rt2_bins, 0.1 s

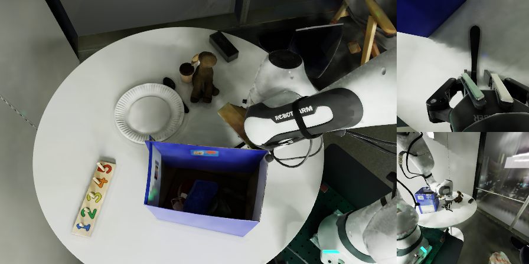R 390 24 12, 0 12 -99, 100 -8 -1, 42. Camera 210 384 805, 34 -30 -89, -66 -76 1

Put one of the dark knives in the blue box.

0 128 128 129 128 128 128 132
